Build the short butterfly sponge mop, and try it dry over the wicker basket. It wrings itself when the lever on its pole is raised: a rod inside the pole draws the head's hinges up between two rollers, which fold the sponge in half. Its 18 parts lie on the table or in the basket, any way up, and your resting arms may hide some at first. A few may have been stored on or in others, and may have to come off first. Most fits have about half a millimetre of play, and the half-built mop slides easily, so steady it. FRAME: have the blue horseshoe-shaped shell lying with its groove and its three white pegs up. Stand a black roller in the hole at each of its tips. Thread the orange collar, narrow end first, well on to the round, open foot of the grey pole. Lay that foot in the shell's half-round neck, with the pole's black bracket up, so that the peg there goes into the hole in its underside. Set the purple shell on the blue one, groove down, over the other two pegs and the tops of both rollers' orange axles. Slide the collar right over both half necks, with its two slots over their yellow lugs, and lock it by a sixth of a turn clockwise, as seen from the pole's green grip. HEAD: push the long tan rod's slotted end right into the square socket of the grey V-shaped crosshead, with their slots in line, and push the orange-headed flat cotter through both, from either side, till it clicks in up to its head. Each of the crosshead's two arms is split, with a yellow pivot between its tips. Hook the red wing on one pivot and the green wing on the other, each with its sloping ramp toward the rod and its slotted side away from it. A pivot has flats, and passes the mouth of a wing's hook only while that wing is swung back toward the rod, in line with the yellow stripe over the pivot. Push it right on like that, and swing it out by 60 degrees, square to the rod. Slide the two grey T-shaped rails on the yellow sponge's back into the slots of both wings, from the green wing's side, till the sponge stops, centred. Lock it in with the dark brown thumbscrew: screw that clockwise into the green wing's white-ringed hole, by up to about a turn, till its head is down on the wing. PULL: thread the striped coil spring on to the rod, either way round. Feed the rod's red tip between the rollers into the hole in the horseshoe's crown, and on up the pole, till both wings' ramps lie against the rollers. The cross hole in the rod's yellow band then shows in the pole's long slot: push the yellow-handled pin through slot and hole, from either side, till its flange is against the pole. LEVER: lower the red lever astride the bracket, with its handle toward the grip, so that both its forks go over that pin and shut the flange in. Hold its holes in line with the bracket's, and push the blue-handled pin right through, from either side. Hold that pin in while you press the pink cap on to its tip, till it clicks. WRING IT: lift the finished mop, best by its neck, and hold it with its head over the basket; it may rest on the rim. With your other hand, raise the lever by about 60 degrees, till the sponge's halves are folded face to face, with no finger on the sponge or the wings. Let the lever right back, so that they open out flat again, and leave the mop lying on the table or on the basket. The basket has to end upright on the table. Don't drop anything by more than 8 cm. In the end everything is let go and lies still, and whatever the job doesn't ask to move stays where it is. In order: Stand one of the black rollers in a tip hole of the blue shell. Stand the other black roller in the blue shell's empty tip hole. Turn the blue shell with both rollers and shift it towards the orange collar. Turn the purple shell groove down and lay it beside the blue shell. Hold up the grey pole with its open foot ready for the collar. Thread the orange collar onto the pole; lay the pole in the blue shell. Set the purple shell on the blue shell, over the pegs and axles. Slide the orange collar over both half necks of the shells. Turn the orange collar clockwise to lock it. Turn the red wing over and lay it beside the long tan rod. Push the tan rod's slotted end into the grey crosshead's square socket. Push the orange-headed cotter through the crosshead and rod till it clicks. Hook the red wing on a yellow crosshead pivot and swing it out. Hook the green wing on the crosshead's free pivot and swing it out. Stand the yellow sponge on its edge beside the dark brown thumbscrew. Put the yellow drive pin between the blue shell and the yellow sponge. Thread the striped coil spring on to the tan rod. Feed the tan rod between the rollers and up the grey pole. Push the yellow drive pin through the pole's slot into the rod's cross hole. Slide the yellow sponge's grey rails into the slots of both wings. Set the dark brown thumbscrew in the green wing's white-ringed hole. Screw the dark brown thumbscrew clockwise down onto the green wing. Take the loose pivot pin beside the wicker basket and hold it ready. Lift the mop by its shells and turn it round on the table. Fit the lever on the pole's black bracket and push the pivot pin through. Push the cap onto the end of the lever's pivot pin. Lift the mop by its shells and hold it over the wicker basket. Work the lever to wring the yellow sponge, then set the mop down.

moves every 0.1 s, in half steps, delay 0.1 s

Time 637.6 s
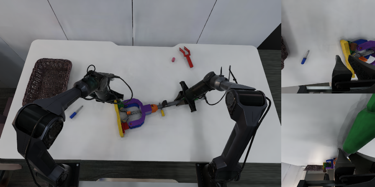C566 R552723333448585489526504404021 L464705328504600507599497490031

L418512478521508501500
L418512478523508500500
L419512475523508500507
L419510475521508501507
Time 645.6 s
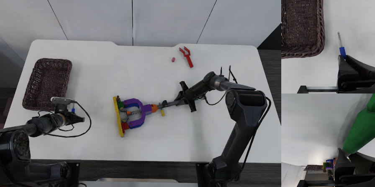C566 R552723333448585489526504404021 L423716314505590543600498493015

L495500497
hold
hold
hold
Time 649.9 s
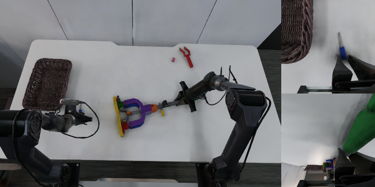C566 R552723333448585489526504404021 L428725317501590543600499500030

L499500521500484500500
L499502521498484500500
L500504515498488500500
L500502508498492500500
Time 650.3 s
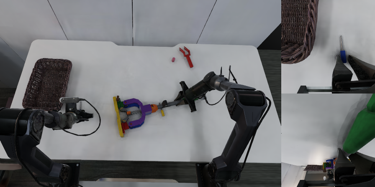C566 R552723333448585489526504404021 L428725320497590543600499510030

L501502504
L501500504
L501500504
L501500504
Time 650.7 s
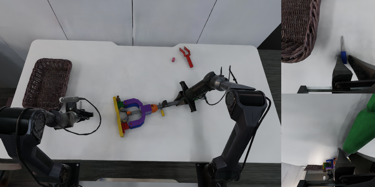C566 R552723333448585489526504404021 L428725320496590542599499511030

hold
hold
hold
L500500500500500500470
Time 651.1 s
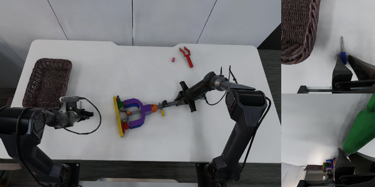C566 R552723333448585489526504404021 L428725321496591542599499511030

L500500500500500500470
L500500500500500500486
L500500500500500500489
L500500500500500500489
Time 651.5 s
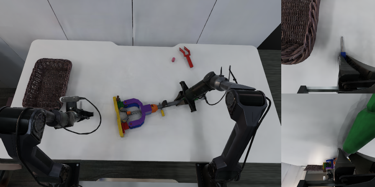C566 R552723333448585489526504404021 L428725321496591542599499511013

L500500500500500500489
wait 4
L503480495503498495490
L504458491505494488490
L507442486507494488490
L506438482507496488490
L505438478510498491490
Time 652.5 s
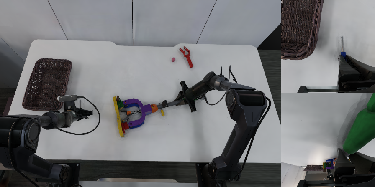C566 R552723333448585489526504404021 L429719320500589545599494513013

L505438478514498492490
L502460483502500501490
L499482488486502508490
L498494492483504513490
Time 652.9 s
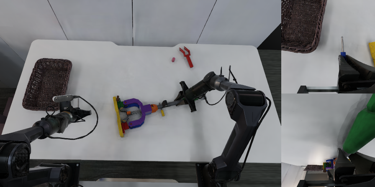C566 R552723333448585489526504404021 L430711318502588548599491513013

L498492499489506515490
L498494500497504511490
L499494502501502506490
L499494502
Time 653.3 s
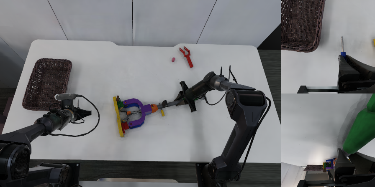C566 R552723333448585489526504404021 L429710317497591541599499511013

L500494502
L500496502
L500496502
L500496502
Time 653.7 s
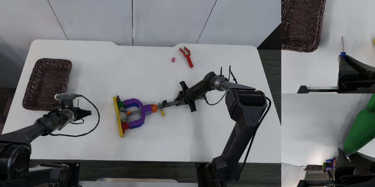C566 R552723333448585489526504404021 L429710317496591542599499511013

hold
hold
hold
hold
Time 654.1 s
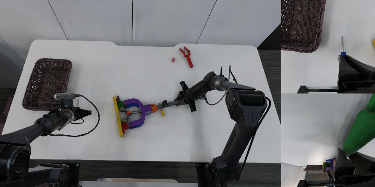C566 R552723333448585489526504404021 L429710317496591542599499511013

R500500500500500500524
R500500500500500500524
R500500500500500500518
hold
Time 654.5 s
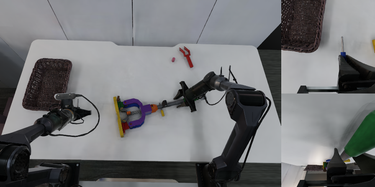C566 R552723333448585489526504404042 L429710317496590542599499511013

hold
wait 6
R513478503
R526458506
R518430506516482500516
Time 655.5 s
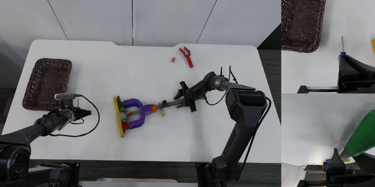C566 R552722333448584488526503404043 L429710317496590542599499511013

R508410506531466498516
R488408501545448499510
R471416493549436500500
R462432487549428498500
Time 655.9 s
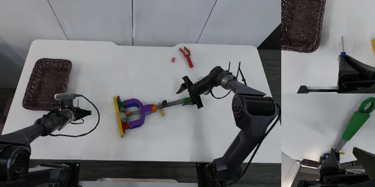C566 R554709334450587494543519412060 L429710317496590542599499511013

R461446485547426498500
R461460485545424497500
R462470487544424495500
R460480490544422495500
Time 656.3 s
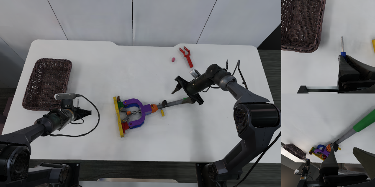C566 R548701332453588496574537444060 L429710317496590542599499511013

R459488494542422495500
R460492496542420495500
R460494498542420495500
R459492500543420497500
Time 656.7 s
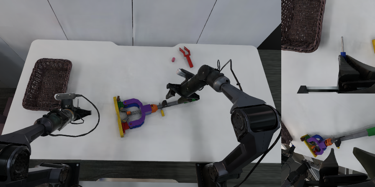C566 R542700329457590493590542489060 L429710317496590542599499511013

R459492500541420498500
R459492502541420498500
R457490503541420498500
R456490505543420499500
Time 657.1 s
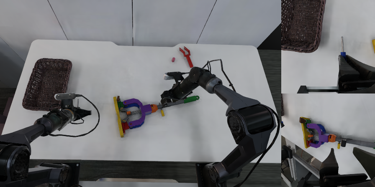C566 R537701328461592490584540537060 L429710317496590542599499511013

R454490506541420500500
R454492506541418500500
R454492506539418500500
R454500506537418499500
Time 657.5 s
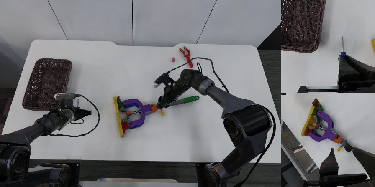C566 R530700327465593491557529577060 L429710317496590542599499511013

R453506504535418499500
R453514502532418498500
R453520502532416498500
R451528502530416496500
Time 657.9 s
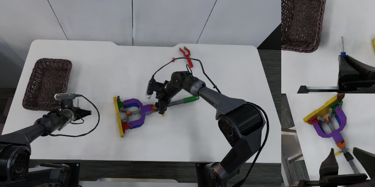C566 R523702326470595491515514598060 L429710317496590542599499511013

R451532502528416495500
R465520507520444497500
R478508510513470501500
R487498514509490504500
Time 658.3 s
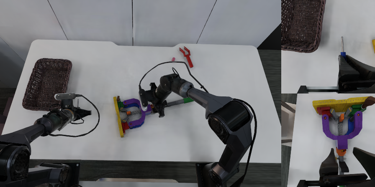C566 R516707325477597489474504597060 L429710317496590542599499511013

R491496513507496504500
R491496513507498502500
R490496511
R492496508
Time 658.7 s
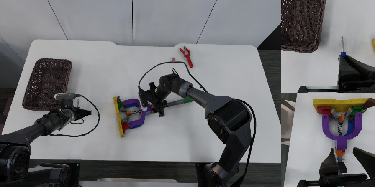C566 R516707326477597491473503596060 L429710317496590542599499511013

R495498505
hold
hold
hold
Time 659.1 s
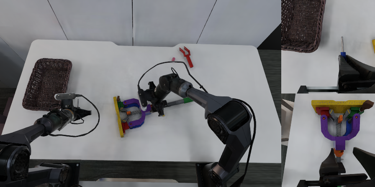C566 R515707327476597492473501596061 L429710317496590542599499511013

hold
R494522500
R489540499
R489546497
R492544492
R493538489496500501500
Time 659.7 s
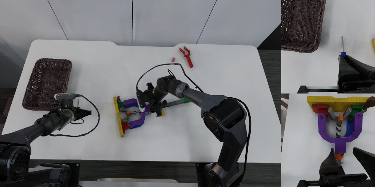C566 R514712328476597494473500596061 L429710317496590542599499511013

R493532489
R496524491
R498522490
R497520488
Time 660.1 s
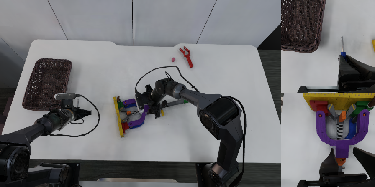C566 R512716328476597493472500596061 L429710317496590542599499511013

R497522488
R497522488
R497522488
R499516488
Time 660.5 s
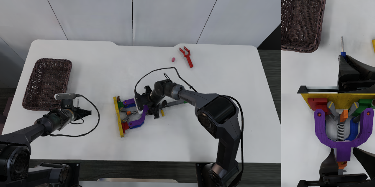C566 R512719327476597493472500596061 L429710317496590542599499511013

R501510489
R501506489
R501504489
R501504489
R501504489
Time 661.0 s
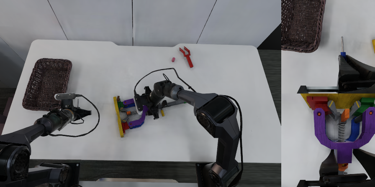C566 R511720327476597493472500596061 L429710317496590542599499511013

R502504491
R501502496
hold
hold
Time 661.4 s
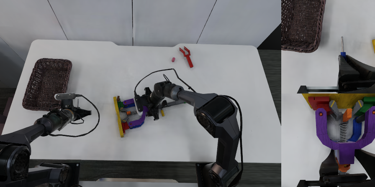C566 R511720326476597492473501596061 L429710317496590542599499511013

hold
R500500500500500500460
R500500500500500500460
R500500500500500500460
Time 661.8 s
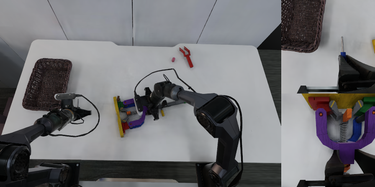C566 R511720326476597492473501596036 L429710317496590542599499511013

R500500500500500500465
R500500500500500500465
R500500500500500500465
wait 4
R500480502
R499460502500504500490
R483456513500524500490
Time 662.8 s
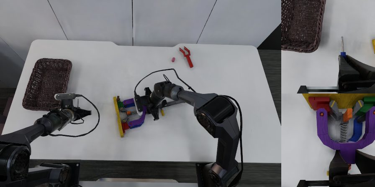C566 R512720326476597492473502596036 L429710317496590542599499511013

R465452524500544502490
R449456536503556505490
R444462541505562505490
R445468543505564505490
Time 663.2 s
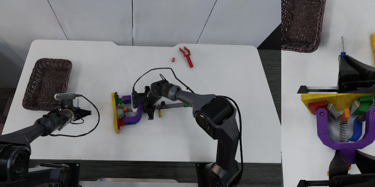C566 R508717327476597494494504600036 L429710317496590542599499511013

R446472547507564504490
R445472549508564506490
R443472552508564506490
R441470552510564508490
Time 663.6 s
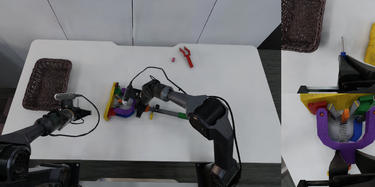C566 R500717330478598503533505594036 L429710317496590542599499511013

R443470550510564508490
R444468547508564506490
R446468547508564506490
R448466546507562504490
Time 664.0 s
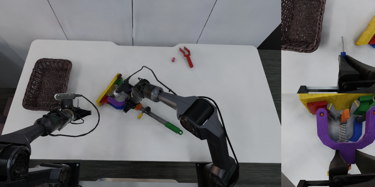C566 R492718335481597512564503577036 L429710317496590542599499511013

R450466546507562504490
R450464546505564505490
R451464544505564505490
R468464535507544504490
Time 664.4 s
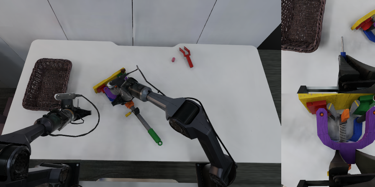C566 R485718339487598517584502555036 L429710317496590543599499511013

R486466524509524504490
R497466519509508502490
R497466519509504502490
R497466519507502504490
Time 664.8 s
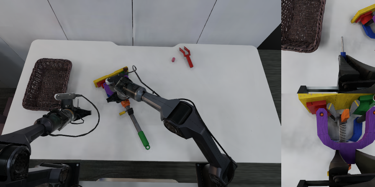C566 R483718340489598519590501543036 L429710317496590543599499511013

R496464517507502504490
R496468516507502504490
R496470516507502504490
R495476512505502503490
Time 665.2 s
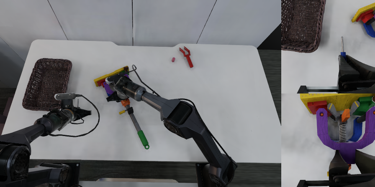C566 R483717341490597521591501542036 L429710317496590543599499511013

R496484507
R497490505
R499496502
hold
